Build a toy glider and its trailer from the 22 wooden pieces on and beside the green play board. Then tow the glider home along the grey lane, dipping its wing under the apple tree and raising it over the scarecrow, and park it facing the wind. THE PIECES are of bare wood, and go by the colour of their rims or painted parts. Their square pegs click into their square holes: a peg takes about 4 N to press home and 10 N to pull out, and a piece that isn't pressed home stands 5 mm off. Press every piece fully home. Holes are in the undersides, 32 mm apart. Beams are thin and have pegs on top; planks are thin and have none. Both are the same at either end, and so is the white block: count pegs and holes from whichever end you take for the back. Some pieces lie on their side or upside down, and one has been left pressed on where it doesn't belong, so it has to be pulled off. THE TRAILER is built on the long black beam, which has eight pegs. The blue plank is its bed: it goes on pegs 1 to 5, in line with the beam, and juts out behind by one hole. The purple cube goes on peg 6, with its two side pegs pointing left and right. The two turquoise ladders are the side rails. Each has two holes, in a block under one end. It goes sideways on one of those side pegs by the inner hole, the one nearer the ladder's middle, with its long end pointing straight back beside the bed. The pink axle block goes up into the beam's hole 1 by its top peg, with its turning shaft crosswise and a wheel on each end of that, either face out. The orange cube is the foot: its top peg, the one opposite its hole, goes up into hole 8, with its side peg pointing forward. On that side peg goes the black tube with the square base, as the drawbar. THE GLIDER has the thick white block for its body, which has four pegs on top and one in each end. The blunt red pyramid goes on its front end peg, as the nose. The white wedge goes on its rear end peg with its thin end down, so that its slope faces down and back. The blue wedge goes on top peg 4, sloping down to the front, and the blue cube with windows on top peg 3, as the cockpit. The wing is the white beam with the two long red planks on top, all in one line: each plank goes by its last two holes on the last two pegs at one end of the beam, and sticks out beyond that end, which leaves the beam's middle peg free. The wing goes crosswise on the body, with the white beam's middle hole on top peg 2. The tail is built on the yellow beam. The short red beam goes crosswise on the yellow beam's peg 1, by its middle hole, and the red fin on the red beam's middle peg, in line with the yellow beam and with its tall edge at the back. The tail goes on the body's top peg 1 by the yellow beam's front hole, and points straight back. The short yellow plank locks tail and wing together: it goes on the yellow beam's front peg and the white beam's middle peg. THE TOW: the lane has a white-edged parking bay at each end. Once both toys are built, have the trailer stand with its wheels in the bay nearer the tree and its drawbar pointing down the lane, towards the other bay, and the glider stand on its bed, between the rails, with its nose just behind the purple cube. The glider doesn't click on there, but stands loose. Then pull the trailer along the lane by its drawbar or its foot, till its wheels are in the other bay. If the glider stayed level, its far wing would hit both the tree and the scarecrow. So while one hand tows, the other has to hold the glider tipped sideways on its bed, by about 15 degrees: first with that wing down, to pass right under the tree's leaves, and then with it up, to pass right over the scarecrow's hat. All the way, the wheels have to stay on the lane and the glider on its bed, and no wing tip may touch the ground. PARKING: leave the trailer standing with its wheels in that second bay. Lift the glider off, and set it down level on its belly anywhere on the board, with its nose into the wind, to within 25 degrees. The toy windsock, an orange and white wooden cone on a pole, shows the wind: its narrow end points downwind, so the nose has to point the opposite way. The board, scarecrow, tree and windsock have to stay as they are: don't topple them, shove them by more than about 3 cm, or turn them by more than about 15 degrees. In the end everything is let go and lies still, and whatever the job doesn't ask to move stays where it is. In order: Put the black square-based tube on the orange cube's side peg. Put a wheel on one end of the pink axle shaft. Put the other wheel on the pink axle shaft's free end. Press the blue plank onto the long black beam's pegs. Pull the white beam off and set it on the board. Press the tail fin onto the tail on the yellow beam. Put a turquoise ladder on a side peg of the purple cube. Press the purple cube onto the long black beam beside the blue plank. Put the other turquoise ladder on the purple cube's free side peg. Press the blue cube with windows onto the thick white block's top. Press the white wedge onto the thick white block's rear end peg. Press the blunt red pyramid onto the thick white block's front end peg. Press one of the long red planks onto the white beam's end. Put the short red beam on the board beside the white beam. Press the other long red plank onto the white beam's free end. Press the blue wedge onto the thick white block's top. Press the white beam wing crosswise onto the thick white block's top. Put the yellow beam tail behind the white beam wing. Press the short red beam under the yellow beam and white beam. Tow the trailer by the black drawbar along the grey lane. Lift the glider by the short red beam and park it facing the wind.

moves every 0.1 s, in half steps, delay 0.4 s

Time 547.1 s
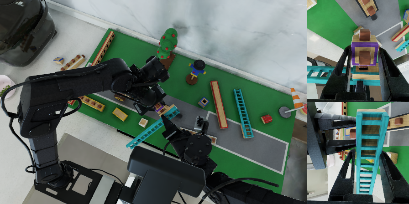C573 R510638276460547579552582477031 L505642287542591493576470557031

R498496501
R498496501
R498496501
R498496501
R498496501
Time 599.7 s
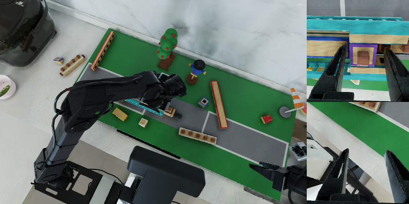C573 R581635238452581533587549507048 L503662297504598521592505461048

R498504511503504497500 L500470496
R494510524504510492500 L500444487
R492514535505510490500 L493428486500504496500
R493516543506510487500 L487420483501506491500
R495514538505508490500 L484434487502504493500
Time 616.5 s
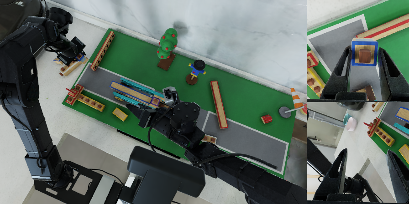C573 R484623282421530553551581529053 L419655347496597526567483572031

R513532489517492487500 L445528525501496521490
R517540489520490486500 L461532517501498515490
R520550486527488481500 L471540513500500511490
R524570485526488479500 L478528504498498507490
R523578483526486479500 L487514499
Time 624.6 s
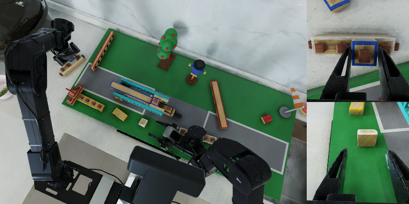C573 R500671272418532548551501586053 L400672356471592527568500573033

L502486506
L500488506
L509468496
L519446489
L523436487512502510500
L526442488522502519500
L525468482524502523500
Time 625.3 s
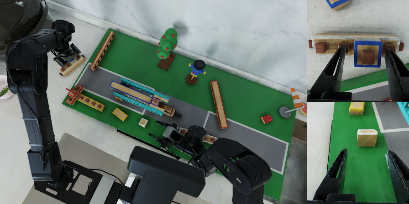C573 R500671272418532548551501586053 L400673354471592525568501574049

L523484481522502526500
L522502479522502526496
L525510480522502526500
L522520479522500526494
L519526482521502522500
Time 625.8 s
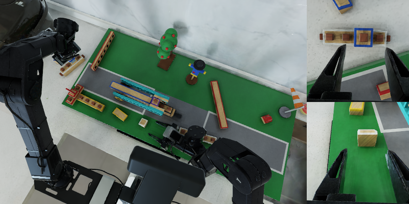C573 R500671272418532548551501586053 L404660352456580540568500574049

L513520489511502513500
L507520491506502511500
L504518494508500510500
L507522491505500509500
L506520493504502509500
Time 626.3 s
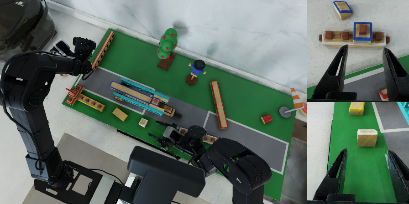C573 R500671272418532548551501586053 L408664348442561554568500573043

L505512496503502507500
L503512497504500505500
L502514499507500506500
L502516499505502507500
L503512497
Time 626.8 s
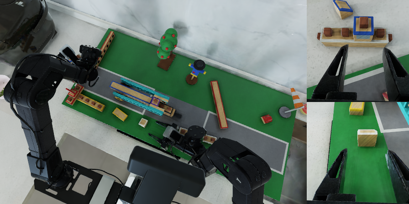C573 R500671272418532548551501586053 L409667348438554557568500573043

L501504497
hold
hold
hold
R488504507501500497500 L490506508
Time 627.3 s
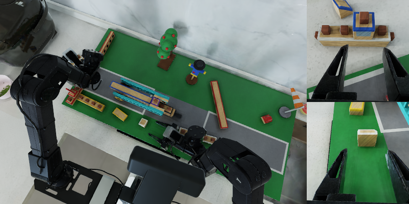C573 R500671272418532548551501586053 L409670348437550559569500573043

R476510515 L482514520
R467514521 L473522525
R462514518501500497500 L467522527
R467510515 L472516523
R472508511 L478512521
R481506507 L484508515
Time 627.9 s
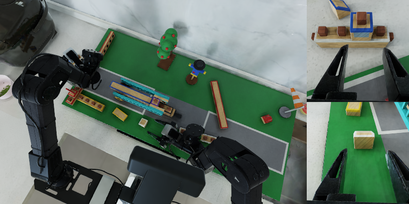C573 R497673275419532549551499586053 L407672350438550560570501572043

R486504503 L488504509
R491502499498500501460 L493500505502500499460
R495500498498500501460 L495498504502500499460
R497502497498500501461 L496498501500498500470
R497500499498500501470 L496498501500498500470
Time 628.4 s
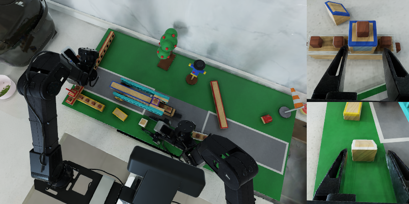C573 R492675278419532549551498586053 L403675354437550559569501572043

R497500497498500501470 L497498503502500499470
R497500497500500500470 L497498503
R511476494 L503472497499502503490
R524452491498500501490 L510444492496504506490
R547420489497502503490 L529412485497514514490
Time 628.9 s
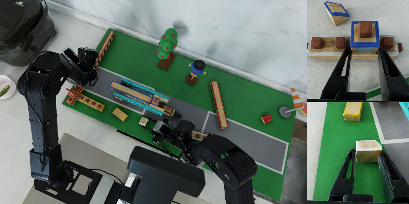C573 R492675278419532549551499586031 L403675354437550560569501572031

R563400491496504508490 L542392482497522520490
R563390504495506508490 L556398473494526524490
R553388516491506510490 L556406466493526526490
R540382532490506512490 L555418464492526524490
R533378548492508512490 L555424464492526524490
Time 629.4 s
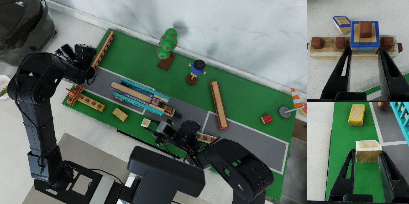C573 R498663275418533548551503586031 L406662352437547562574511566031

R523394549493508511490 L546440470493522522490
R516412548495506510490 L540454474496520517490
R511426545493504509490 L536462476495518515490
R509452531496504506490 L524476485497510510490
R507448536498504507490 L524476485497512510490
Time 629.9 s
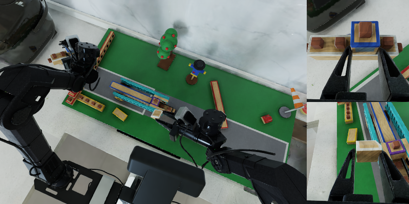C573 R506638281418531548555518582031 L418642344442538572581535547031

R505444543493504509490 L529474481493516515490
R505434554493506509490 L536466476496518517490
R504458535496504506490 L524476485499510509490
R502466540494504507490 L525480482497512510490
R499464549488504509490 L534476477494518517490
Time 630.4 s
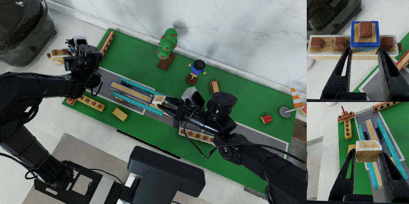C573 R507625290417529548555528579031 L424636340446536577581548534031

R499458554493504509490 L536472476495518515490
R498456558493504509490 L539472473496520517490
R498460563487506511490 L544474469493522522490
R500474545492504507490 L534484477496516512490
R499480543495504508490 L534486477494518513490
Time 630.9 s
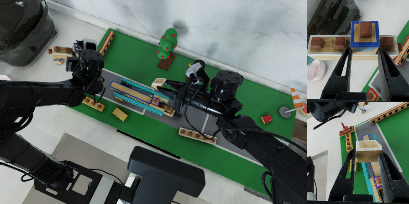C573 R506615301417527548556538574031 L431629335452532582577560522031

R496480553487506511490 L542484469491522522490
R488500554485506512490 L552482463492526524490
R482518543486504514490 L552486463492528524490
R481530518490502508490 L550494462489528523490
R484534497 L550496462489526523490
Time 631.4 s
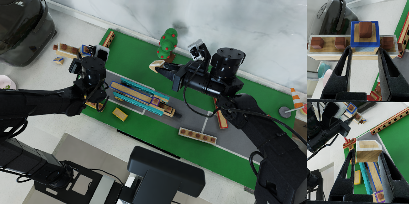C573 R504608314417525549554552566031 L442625328462530587564577502031

R493518492 L552500463490526525490
R498500494 L552504463490526525490
R502488499 L552510463490526525490
R504488499 L552514463490528525490
R504488499 L553520465490528525490
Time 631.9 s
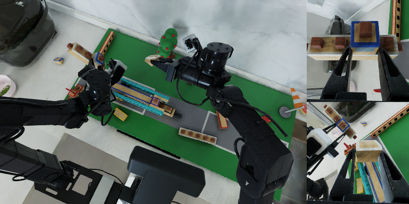C573 R501616317416525548553559561031 L452623321474530592545588484031

R502488499 L553522465491526527490
R502494499 L555526464489526528490
L555528464489528528490
L556526466489528528490
L558528467490526525490
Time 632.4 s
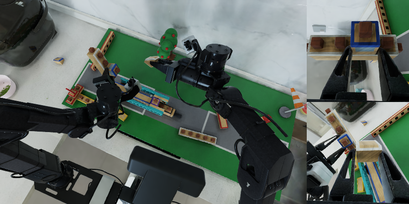C573 R501614317416524549553558562031 L464626313487534593518593469031

L561528469488528526490
L558530472490526525490
L539516483495516515490
L536510487495514510490
L536508489494514513490
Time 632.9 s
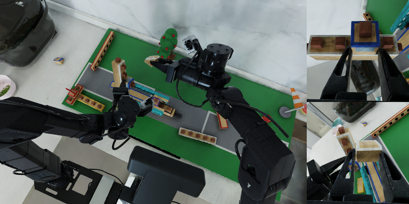C573 R501614317416524549553558562031 L477634305499541591486590459031

L536506489494514513490
L530506489495512510490
L525500493498508505490
L522494496500506504490
L521490499499506503490
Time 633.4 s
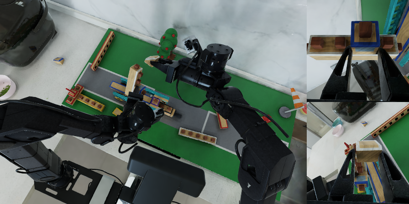C573 R501614317416524549553558562031 L486638302504546589468585457031

L520492497497506503490
L518492497497506503490
L518492497
L512494498
L507496497
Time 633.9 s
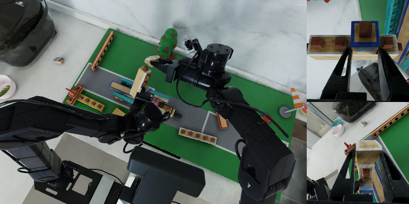C573 R501614317416524549553558562031 L490638302506548587461582457031

L505498496
L505498496
L505498496
L505498496
L503498497
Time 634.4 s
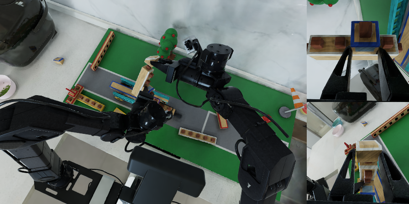C573 R501614317416524549553558562031 L491637302506549587460581457031

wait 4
R499504498502504493490
R500510494501510487490
R496506491501504491490
R495500493
R497504499
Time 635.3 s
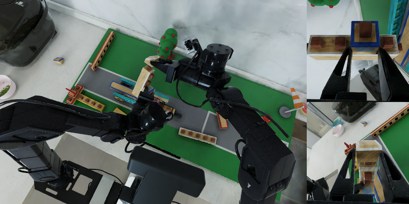C573 R502615317419527552557557560030 L492637301507549587460581457031

R497508499
R499510498
R499512496502500499490
R499508496
R499506496
